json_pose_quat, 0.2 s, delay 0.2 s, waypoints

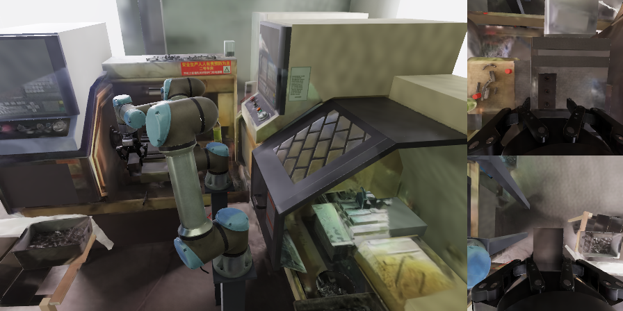R -399 175 554, 1 2 -100, -100 -9 -1, 52. L -295 997 379, -1 1 -100, -100 -1 1, 83. Camera -108 -1063 1223, 13 88 -47, 99 -14 0
{"right": {"position": [-0.399, 0.175, 0.554], "rotation": [0.009, -0.737, 0.676, 0.003], "gripper": 0.052}, "left": {"position": [-0.295, 0.997, 0.379], "rotation": [0.001, -0.710, 0.704, 0.006], "gripper": 0.083}}

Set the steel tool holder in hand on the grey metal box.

{"right": {"position": [-0.422, 0.194, 0.549], "rotation": [0.009, -0.746, 0.666, 0.009], "gripper": 0.012}, "left": {"position": [-0.294, 0.998, 0.378], "rotation": [-0.002, -0.709, 0.706, 0.002], "gripper": 0.084}}
